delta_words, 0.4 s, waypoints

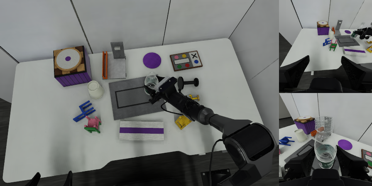R 54 735 338, -64 36 68, 72 0 69, 60. L -275 641 -36, -1 54 84, 100 -4 4, 100. Camera 860, 0 93 37, 100 0 0

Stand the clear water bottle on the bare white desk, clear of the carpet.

R right 105 up 56 away 27 cw 10 close 5
